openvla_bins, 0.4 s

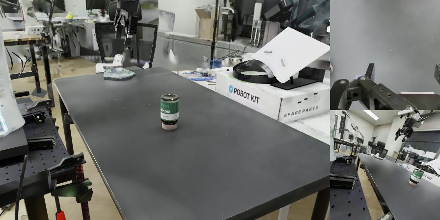R -160 -254 1042, -22 91 36, -50 -42 76, 88. Camera 435, 0 -93 -38

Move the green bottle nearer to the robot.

164 147 104 129 130 117 255
